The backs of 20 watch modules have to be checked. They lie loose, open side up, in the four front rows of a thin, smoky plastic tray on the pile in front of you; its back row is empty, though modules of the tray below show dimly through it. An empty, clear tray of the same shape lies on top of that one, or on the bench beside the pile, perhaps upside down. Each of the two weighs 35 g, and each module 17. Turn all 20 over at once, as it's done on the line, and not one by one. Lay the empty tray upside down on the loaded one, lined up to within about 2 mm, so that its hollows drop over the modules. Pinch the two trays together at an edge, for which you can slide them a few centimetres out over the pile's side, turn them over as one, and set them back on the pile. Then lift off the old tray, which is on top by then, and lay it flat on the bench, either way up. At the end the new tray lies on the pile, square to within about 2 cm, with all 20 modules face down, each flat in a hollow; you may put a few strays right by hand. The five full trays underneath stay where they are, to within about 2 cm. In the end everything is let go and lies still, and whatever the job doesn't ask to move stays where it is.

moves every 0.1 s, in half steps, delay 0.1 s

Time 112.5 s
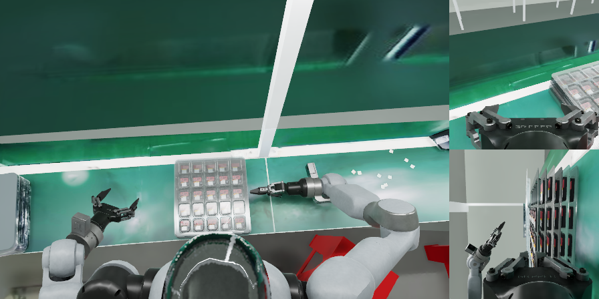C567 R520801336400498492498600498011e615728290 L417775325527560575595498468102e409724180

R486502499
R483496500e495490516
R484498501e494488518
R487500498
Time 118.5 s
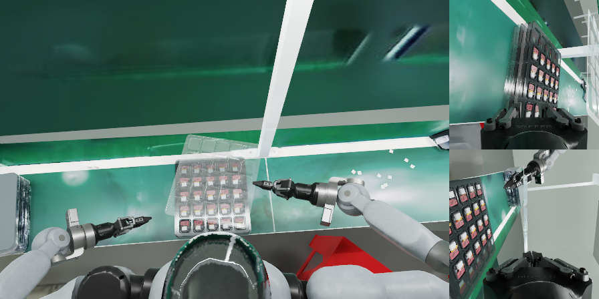C567 R520759329403515521487401511002e639697256 L437787304578553534551415516028e363685216

R497564510508486506499 L502504497495498496500
R496580512508484506499e473570553 L504504495496500495500e492494517
R500552510505492504499e483544530 L502502497e492494517
R500548513502494504499 L499504494
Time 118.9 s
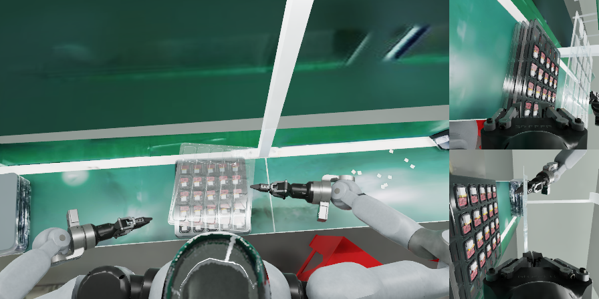C567 R519773330401511511490401504002e634709267 L437787303579551533548414518028e362685218

R497558510501488506499 L500502497497500498500
R496574509498486506499
R498552509499492504499 L500502500
R501544508500494503499 L501502498
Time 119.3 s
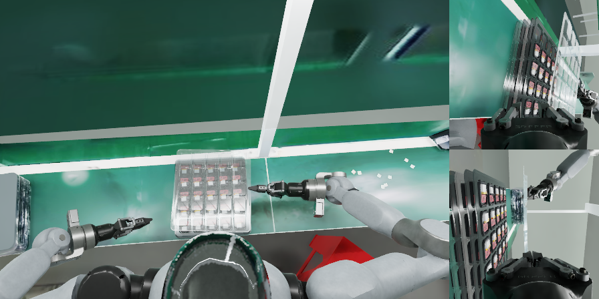C567 R518783331400506503494400502002e629717275 L437787303580551533547414519028e361684219

R500538507499494504499e475518541
R498540506498494503499e473516543
R501532506500494500499
R502524507502496501499
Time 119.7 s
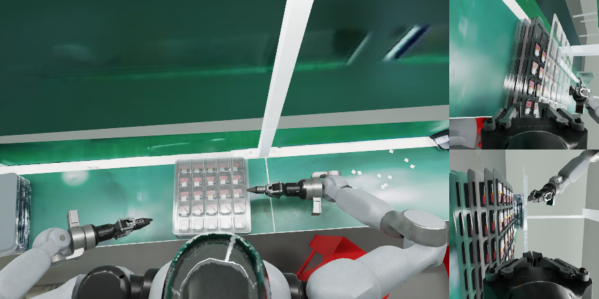C567 R517789331400504498496400502002e625721281 L438788303580551533547414520028e361684220

R501518506
R500518503500498503499
R500514500e485500526
R500516503e486496529
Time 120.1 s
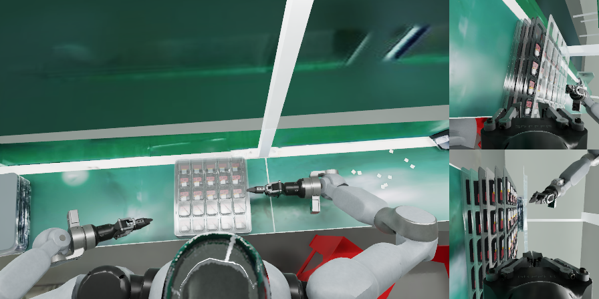C567 R517793332400502497498400502002e621723284 L438788303580551533547414520028e361684220

R502514501500496500499
R500512503
R500508503
hold
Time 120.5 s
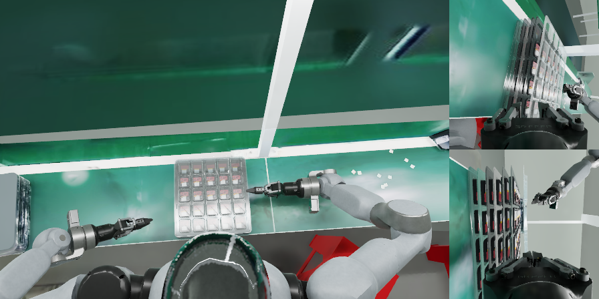C567 R517795333400502495498400502002e619723288 L437788303580551533547414519028e361684220

hold
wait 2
R500506500 L507506510
R497510500 L512512521501498498500
R496518502502498501499 L523522537
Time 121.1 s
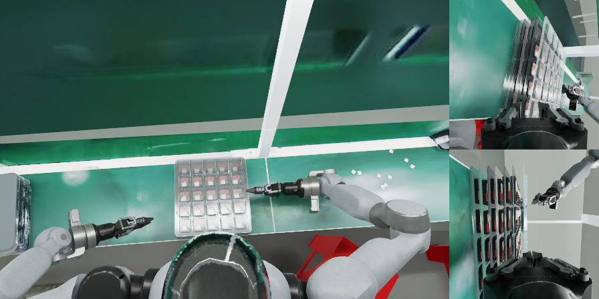C567 R517796332400502495498400502002e618724288 L439788305580550533546413519028e360685225

R496520502 L529530544500498497500
R499522502 L535530551501498496500
R500518500 L528530543501498496500
R500510500e492498514 L518522526
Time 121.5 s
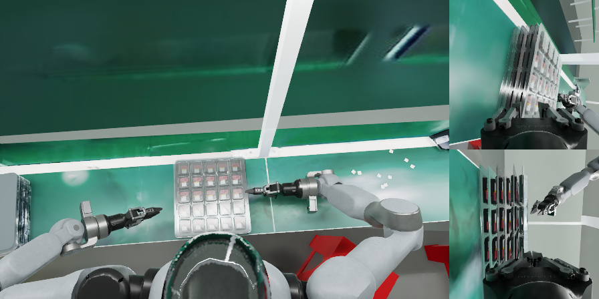C567 R516800333400501494499400501002e616726290 L446793316581547536543412519028e357686242

R500506500e495494514 L513520520
R502504501 L514518521501500498500
R502504501 L516514522
R502502501 L510518510
